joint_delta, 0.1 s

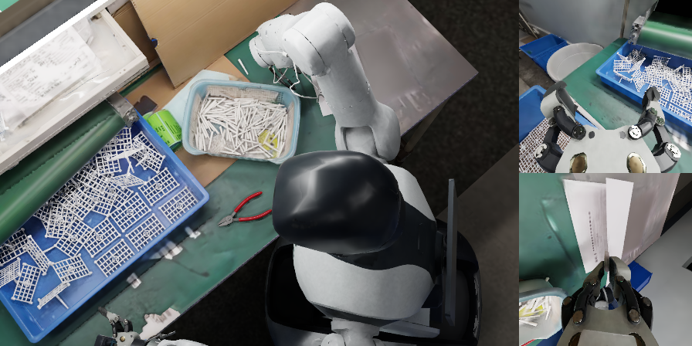R joints -108 75 49 -124 99 35 30, 101 -509 93, -51 -22 -83, -76 -33 55, 8. L joints 70 -84 -94 -118 76 -5 -53, 562 250 203, 96 -13 -24, -13 -99 3, 120. Camera 183 245 1694, 3 -27 -96, -99 -11 0

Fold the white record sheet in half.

R542463471480509437454492
